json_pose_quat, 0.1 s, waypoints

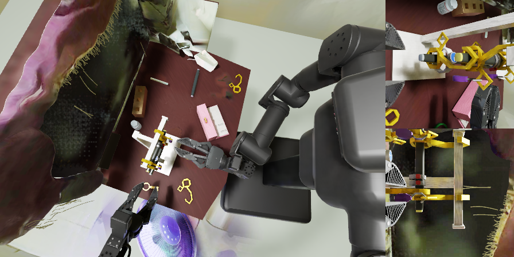R 417 10 185, 98 -17 13, -17 -99 0, 22. L 497 177 142, -13 -78 -61, -99 17 -1, 43. Camera 348 126 859, 4 -25 -97, -99 -17 0
{"right": {"position": [0.417, 0.010, 0.185], "rotation": [0.064, 0.659, -0.057, 0.747], "gripper": 0.022}, "left": {"position": [0.497, 0.177, 0.142], "rotation": [0.337, 0.577, -0.686, 0.289], "gripper": 0.043}}

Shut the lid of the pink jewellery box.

{"right": {"position": [0.386, 0.017, 0.186], "rotation": [0.051, 0.692, -0.025, 0.720]}, "left": {"position": [0.498, 0.177, 0.141], "rotation": [0.338, 0.579, -0.685, 0.286], "gripper": 0.044}}
